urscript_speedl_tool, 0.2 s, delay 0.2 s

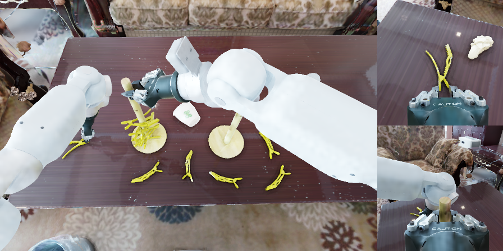R -156 410 305, -81 50 30, 34 0 94, 22. L -387 694 290, -39 91 -16, -38 0 92, 22. Camera 707, 1 89 45, 100 -1 0

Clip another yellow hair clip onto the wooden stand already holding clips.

speedl(in_tool([0.000, 0.000, 0.000, 0.00, 0.00, 0.00]), a=5) # right
rq_move(234) # right
speedl(in_tool([0.019, -0.131, -0.108, -0.32, -0.21, 0.74]), a=5) # left
rq_move(222) # left
